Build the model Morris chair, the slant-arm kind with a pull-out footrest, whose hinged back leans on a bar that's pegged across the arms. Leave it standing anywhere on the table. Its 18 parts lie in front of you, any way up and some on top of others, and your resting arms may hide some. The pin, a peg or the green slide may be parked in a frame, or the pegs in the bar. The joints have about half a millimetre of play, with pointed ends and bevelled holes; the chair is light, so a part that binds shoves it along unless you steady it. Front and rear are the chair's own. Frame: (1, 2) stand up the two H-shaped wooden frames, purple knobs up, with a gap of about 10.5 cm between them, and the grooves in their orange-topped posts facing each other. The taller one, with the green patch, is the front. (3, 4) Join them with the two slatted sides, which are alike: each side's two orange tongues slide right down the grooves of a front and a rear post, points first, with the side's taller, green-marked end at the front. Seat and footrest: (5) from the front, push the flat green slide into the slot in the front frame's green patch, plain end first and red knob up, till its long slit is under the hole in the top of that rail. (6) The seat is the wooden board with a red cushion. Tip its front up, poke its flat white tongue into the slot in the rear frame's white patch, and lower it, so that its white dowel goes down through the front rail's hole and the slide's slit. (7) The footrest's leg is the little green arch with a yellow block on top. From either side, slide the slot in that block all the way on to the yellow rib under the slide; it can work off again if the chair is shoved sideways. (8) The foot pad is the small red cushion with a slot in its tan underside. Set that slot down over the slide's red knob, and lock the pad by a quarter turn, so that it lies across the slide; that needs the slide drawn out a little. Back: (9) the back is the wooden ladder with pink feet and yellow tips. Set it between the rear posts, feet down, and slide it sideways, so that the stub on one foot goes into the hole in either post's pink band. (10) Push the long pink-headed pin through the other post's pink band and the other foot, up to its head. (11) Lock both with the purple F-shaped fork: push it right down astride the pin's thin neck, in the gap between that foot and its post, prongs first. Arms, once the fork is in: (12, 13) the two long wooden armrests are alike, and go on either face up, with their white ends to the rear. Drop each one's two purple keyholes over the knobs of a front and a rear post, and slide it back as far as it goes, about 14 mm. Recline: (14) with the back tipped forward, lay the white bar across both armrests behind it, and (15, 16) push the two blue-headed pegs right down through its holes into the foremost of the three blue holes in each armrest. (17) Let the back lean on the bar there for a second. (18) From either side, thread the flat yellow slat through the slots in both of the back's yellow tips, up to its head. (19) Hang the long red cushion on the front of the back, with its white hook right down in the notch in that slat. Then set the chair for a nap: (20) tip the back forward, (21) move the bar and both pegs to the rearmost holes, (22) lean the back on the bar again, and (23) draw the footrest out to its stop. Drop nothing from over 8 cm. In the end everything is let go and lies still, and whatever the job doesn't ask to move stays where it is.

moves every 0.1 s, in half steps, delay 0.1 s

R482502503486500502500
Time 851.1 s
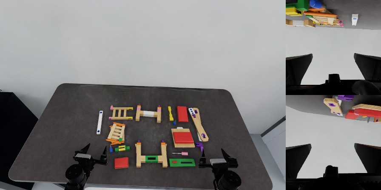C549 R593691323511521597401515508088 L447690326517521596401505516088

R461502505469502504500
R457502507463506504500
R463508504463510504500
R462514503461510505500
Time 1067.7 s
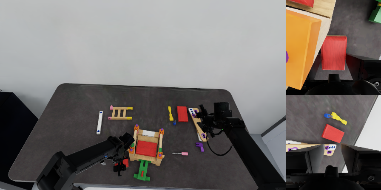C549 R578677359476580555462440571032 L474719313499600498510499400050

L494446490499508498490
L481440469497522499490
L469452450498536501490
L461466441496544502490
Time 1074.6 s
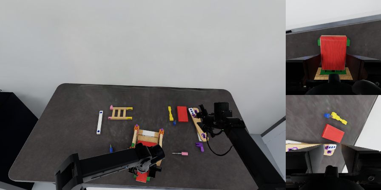C549 R578677359476580555462440571032 L506706300498600502402498519050

L498514496
L498516496
L498514496
L500516496
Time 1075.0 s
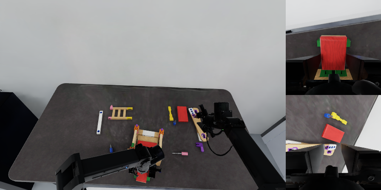C549 R578677359476580555462440571032 L506708300498600502402498519050

L500518496
L500514496
L500500500500500500490
hold
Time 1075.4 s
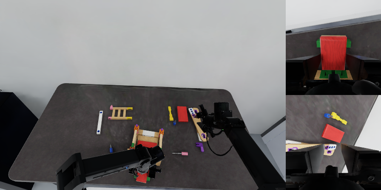C549 R578677359476580555462440571032 L506709300499600502402498519050

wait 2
L498500496498516501490
L496500495496532502490
L499500492496542502490
L499500492496546500490
L501500491496546500490
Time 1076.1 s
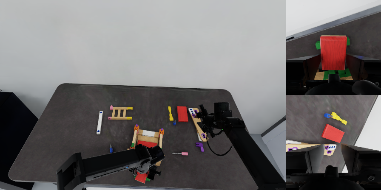C549 R578677359476580555462440571033 L507709300499600502407498537050

L501500493496546500490
L501500493497546499490
L501500493497548499490
L501500493497548499490
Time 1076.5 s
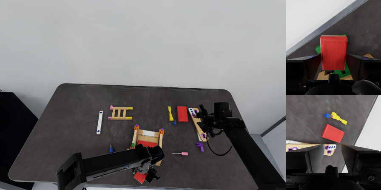C549 R578677359476580555462440571033 L507709299499600502421498562050

L501500493497548499490
L501500493497546499490
L501500493497546499490
L503500492497546499490
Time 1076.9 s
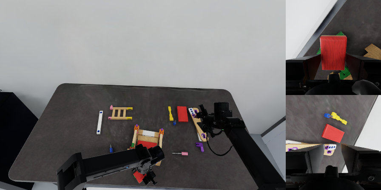C549 R578677359476580555462440571033 L507709298500600502442498582050

L504500494498548501490
L504500494497548499490
L501500493497546499490
L501500493497546499490
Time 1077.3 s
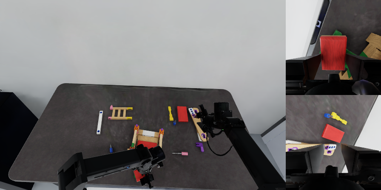C549 R578677359476580555462440571033 L508709298500600502468498595050

L501500493497546499490
L501500493497548499490
L501500493497548499490
L501500493497546499490
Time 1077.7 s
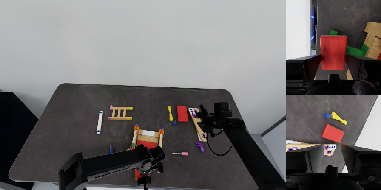C549 R578677359476580555462440571033 L508709297501600502496498600050

L503500492497546499490
L503500497499530498490
L505498502501514497490
L504498500
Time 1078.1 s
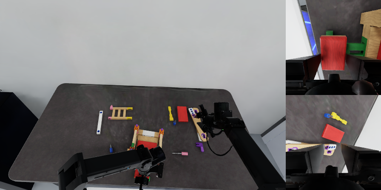C549 R578677359476580555462440571033 L508709296501600502518498598050

hold
L504500498
L504500498
L504500498
hold
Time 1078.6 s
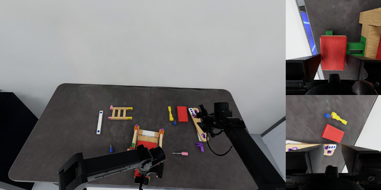C549 R578677359476580555462440571033 L508709297501600503519497598050

hold
hold
hold
hold
hold
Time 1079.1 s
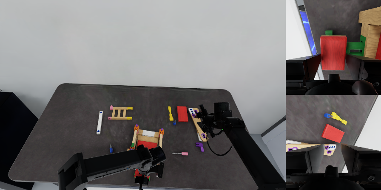C549 R578677359476580555462440571033 L508709297502600503519497598050

hold
hold
L499500498498500501518
L499500498498500501518
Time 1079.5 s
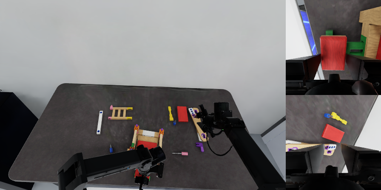C549 R578677359476580555462440571033 L508709296502600503519497598050

L500500500500500500515
hold
hold
hold
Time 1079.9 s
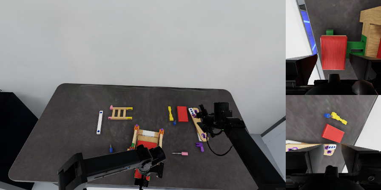C549 R578677359476580555462440571033 L508709296502600502519497598066

hold
L496474500501500502500
L493448499500500504500
L495426536504486498500
L495424573507474495500
L492442587508468493500
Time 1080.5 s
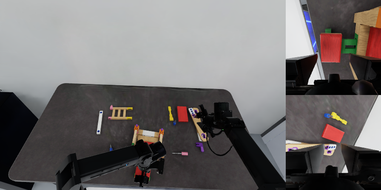C549 R578677359476580555462440571033 L508699300503600503515496599066

L492462577507472495500
L493474568505474496500
L497484545503482497500
L496486549505482496500
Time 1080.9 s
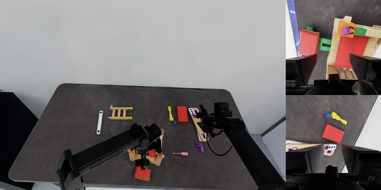C549 R578677359476580555462440571033 L507691315507599508497492600066

L497484562507478495500
L495480573508472493500
L494484576508470493500
L494486576508470493500
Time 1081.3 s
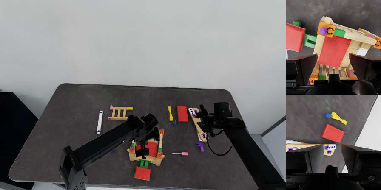C549 R578677359476580555462440571033 L506688327509599513483489598066

L495488571506472493500
L495490571508470493500
L492494575508468493500
L492494566508472493500
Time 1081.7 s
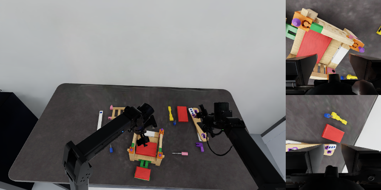C549 R578677359476580555462440571033 L504686340510598518464487593066

L489496569508470493500
L487498574509468490500
L489500563508472493500
L487502564510470492500
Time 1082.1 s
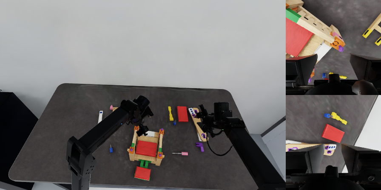C549 R578677359476580555462440571033 L501685353511596524447485584066

L486504571510466492500
L486506560508472493500
L483508559510470492500
L482510566511466489500
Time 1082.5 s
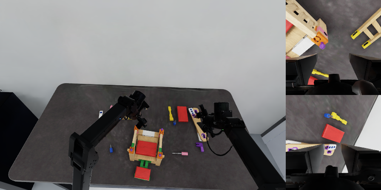C549 R578677359476580555462440571033 L497687364510595530432485572066

L483510554508472493500
L479514554508470493467
L476518562511466491467
L480514551510472492479
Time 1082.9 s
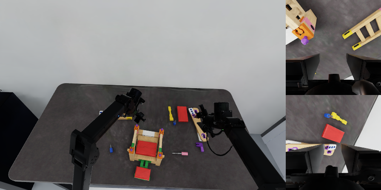C549 R578677359476580555462440571033 L493689373509593535420486558046

L475520549510470492493
L472528553510466492500
L477526544506472493500
L472530544508472493500
